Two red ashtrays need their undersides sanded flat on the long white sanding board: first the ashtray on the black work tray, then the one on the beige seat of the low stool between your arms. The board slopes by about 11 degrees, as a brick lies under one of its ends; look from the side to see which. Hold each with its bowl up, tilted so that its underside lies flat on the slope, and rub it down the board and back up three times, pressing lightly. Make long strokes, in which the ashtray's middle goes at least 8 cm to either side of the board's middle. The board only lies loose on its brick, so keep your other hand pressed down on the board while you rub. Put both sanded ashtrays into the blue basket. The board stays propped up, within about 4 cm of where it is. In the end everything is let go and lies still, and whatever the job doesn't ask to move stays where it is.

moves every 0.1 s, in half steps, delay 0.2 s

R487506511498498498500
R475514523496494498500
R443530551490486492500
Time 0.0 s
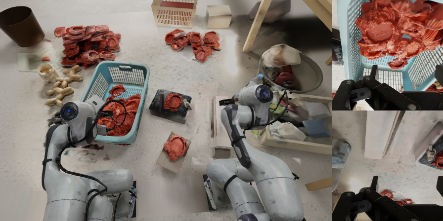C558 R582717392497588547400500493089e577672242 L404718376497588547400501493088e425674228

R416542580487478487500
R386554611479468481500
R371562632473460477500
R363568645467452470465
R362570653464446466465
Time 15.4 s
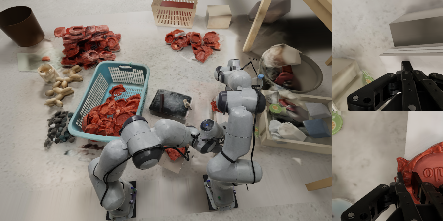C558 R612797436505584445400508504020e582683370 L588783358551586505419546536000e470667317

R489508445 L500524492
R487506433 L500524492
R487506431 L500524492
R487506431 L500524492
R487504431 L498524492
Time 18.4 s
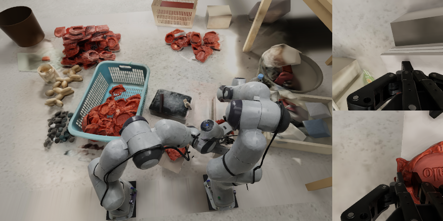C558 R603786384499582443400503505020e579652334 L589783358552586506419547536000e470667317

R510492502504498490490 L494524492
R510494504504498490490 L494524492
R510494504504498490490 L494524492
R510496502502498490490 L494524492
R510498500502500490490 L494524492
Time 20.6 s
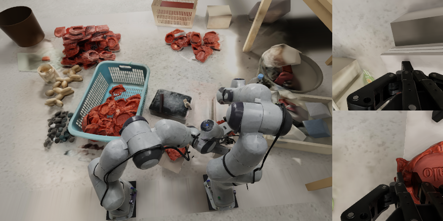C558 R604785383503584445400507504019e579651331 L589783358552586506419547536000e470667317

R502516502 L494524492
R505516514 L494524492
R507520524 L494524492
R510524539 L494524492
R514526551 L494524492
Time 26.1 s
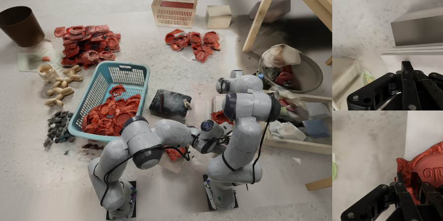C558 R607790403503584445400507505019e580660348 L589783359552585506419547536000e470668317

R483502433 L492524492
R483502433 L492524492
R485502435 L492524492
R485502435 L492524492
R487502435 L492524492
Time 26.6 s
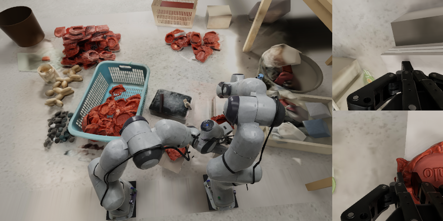C558 R606788395503584445400507505019e580656341 L589783359552585506419547536000e470668317

R487502433 L492524492
R489504439 L492524492
R491504447 L492524492
R492506462 L492524492
R493508476 L492524492
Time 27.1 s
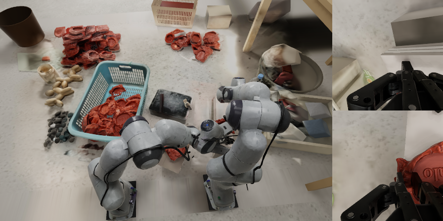C558 R604787385503584445400507505019e580652334 L589783359552585506419547536000e470668317

R496500490 L492524492
R498492502 L492524492
R500492504 L492524492
R500492504 L492524492
R500492504 L492524492
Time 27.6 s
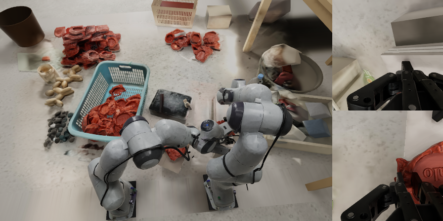C558 R604786383503584446400507505019e579651331 L589783359552585506419547536000e470668317

R500494502 L492524492
R500494502 L492524492
R500494502 L492524492
R500496500 L492524492
L492524492
L492524492
L492524492
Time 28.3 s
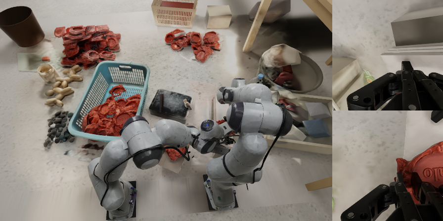C558 R604785383503584445400507505019e579651331 L589783359552585506419547536000e470668317

L492524492
R498504502 L492524492
R498504502 L492524492
R500504502 L492524492
R500504502 L492524492
R498508496 L492524492
R496514492 L492524492
R496516492 L492524492
R496518492 L492524492
R498516500 L492524492
R500516506 L492524492
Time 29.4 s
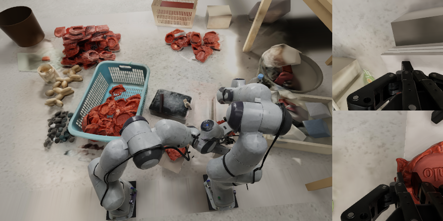C558 R604786382503583444400507505019e579651332 L589783359552585506419547536000e470668317

R501518516 L492524492
R505522526 L492524492
R506524540 L492524492
R507528552 L492524492
R507528558 L492524492
R505528560 L492524492
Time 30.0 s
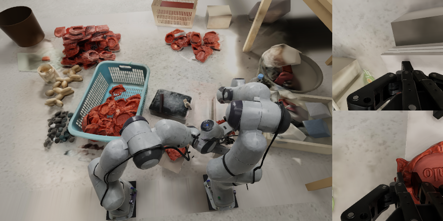C558 R605786385504583444400508505019e579652334 L589783359552585506419547536000e470668317

R503528560 L492524492
R501528558 L492524492
R499528556 L492524492
R499528556 L492524492
R497528556500498506490 L492524492
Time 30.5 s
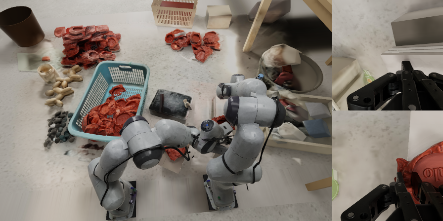C558 R607789395505583445401509505019e580656342 L589783359552585506419547536000e470668317

R497528556500498506490 L492524492
R497528556500498506490 L492524492
R499528556500500508490 L492524492
R499528556500500508490 L492524492
R499528556500498508490 L490524490
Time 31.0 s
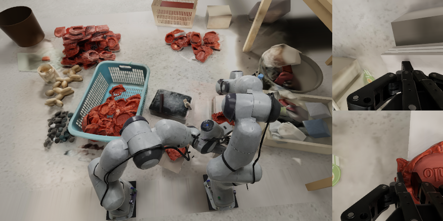C558 R609790404506583445401510505019e580661349 L589783359552585506419547536000e470668317

R501528556500498508490 L490524492
R499528556500498508490 L490524492
R499528556500500508490 L490524492
R501528556500500508490 L490524492
R501528556500500510490 L490524492
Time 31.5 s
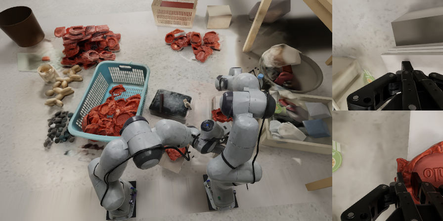C558 R610792414506583445401511505019e580666356 L590783359552585506419547535000e470668317

R503528556502500510490 L490524492
R503530556502500510490 L490524492
R503530556502500510490 L490524492
R503530556500498510490 L490524492498502504500
R501530558500498510490 L490524492
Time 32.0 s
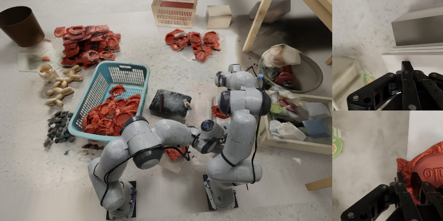C558 R611794423506583445401511505019e580673363 L590783359552585506419547535000e470668317

R501530560500500510490 L490524492498502504500
R501528560502500510490 L490524492498502504500
R501528552502500510490 L490524490498502504500
R502526546502500510490 L490524490498502506500
R499522526502500510490 L490524490498502506500
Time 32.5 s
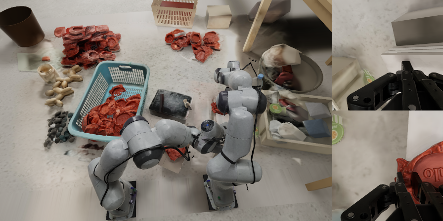C558 R612796432507583444401511505019e581680369 L590783359552585506419547535000e470668317

R496518508502500510490 L490524490496502506500
R492514490502500510490 L488524491496502504500
R491512476502500510490 L488524491496502504500
R488510461502500510490 L488524491496502504500
R485506445502500510490 L488524491496502504500
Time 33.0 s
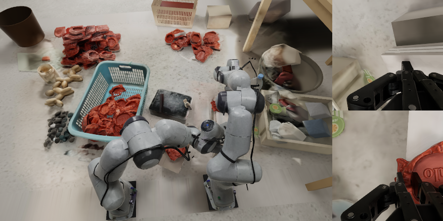C558 R612797436507583444401511505019e582684371 L590783359552585506419547536000e470668317

R483504433502500510490 L488524491496502504500
R482502427504500510490 L488524491496502504500
R482502425504500508490 L488524491496502504500
R482502423504498508490 L488524491496502506500
R482502423504498506490 L488524491496502504500
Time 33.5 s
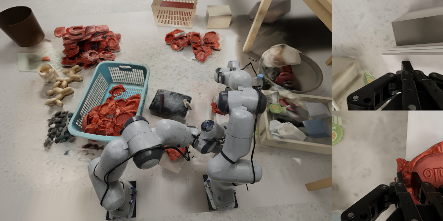C558 R611796430505582443401510505019e581680368 L590783359552585506419547536000e470668317

R482502423504498506490 L488524491496502504500
R484502423504498506490 L488524491496502504500
R484502423504498504490 L488524491496502504500
R486502423504496504490 L488524491496502506500
R486502423504496502490 L488524491496502506500
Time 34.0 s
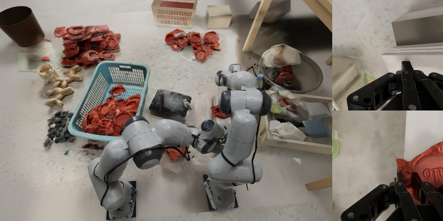C558 R609794421503582443401508506020e581672362 L590783359552585506419547536000e470668317

R488502423 L488524491496502506500
R488502423 L488524491496502504500
R490502423 L488524491496502504500
R492502422 L488524491496502504500
R492502422 L488524491496502506500
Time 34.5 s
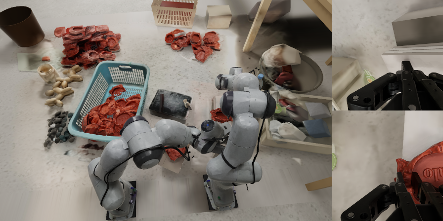C558 R607792411502582443400507506019e580666355 L590783359552585506419547536000e470668317

R492500422 L488524491496502506500
R490500423 L486524491496502506500
R490500423 L486524491496502506500
R490500423 L486524491496502506500
R492500426 L486524491496502506500
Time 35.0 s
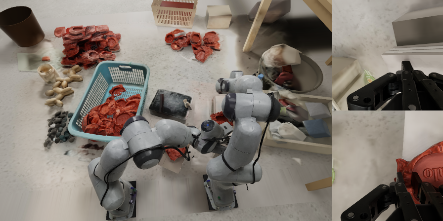C558 R606790402502582443400506506019e580660348 L590783359552585506419547536000e471668317

R492500426 L486524491496502506500
R492500426 L486524491496502506500
R492500426506498498490 L486524491496502506500
R492500426506498498490 L486524491496502506500
R493502432506498498490 L486524491496502506500
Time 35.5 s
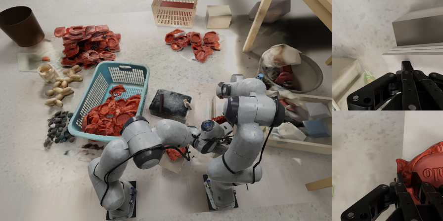C558 R605788392502582443400506506019e580656341 L590783359552585506419547536000e471668317

R493502440506498500490 L486524491496502506500
R494506456506498500490 L486524491
R498508468506498498490 L486524491
R499510478506496498490 L486524491496502506500
R499510482506496498490 L486524491
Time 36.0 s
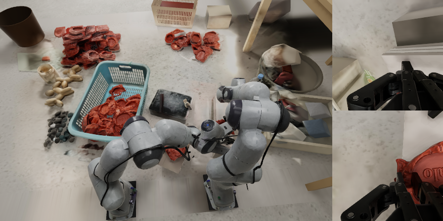C558 R604786384501582443400506506019e579652334 L590783359552585506419547536000e471668317

R501510484504496498490 L486524491
R501510484 L486524491
R501510484 L486524491
R501510484 L486524491
R499510486 L486524491
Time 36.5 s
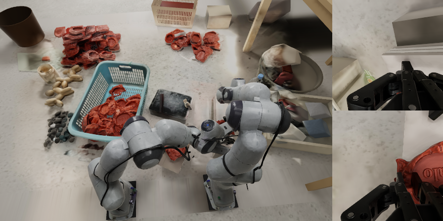C558 R604786383503583444400507505019e579652333 L590783359552585506419547536000e471668317

R499510488 L486524491
R498510490 L486524491496502506500
R498510490 L486524491
R498510490 L486524491
R498510490 L486524491
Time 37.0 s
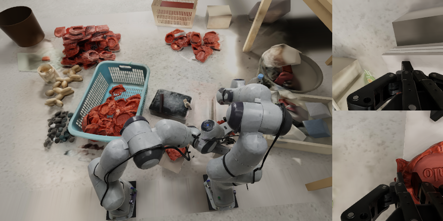C558 R604786383503584446400507504019e579651331 L590783359552585506419547536000e470667317

R498510490 L486524491496502506500
R498510490 L486524491
R498510490 L486524491
R498510490 L486524491
R498510490 L486524491
R500496498 L480508493
R500480508 L476492497
R493440530498504500490 L452456500498502506500
R485400551500506500490 L428418502498502506500
R437374563500510500490 L376402492502508510500
R391362569502514500490 L335388484507516512500
R341380556504518500490 L301392468515526519500
R314400541504518502490 L284404455519532523500
R304416528502520502490 L278416445525538525500
